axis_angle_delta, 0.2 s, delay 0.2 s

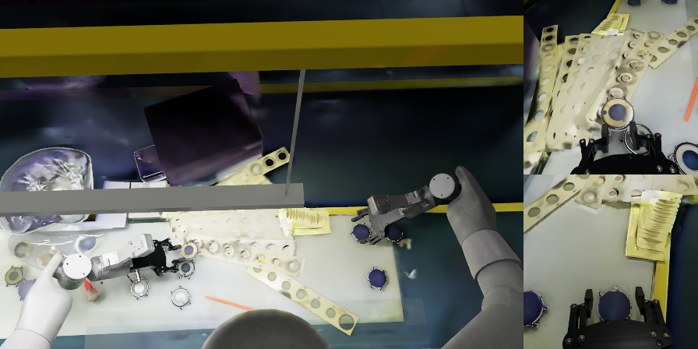R 397 -271 42, -17 69 -70, 97 23 -1, 57. L 349 225 62, 25 -80 -54, -95 -30 0, 29. Camera 79 12 1181, 40 -2 -92, -5 -100 0

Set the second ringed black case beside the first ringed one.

right position: 0.7 -1.7 0.0; rotation: -0.88 -0.46 0.13 0.8; gripper: 5.7
left position: 0.1 5.6 -0.4; rotation: 0.06 0.04 1.00 6.2; gripper: 2.1
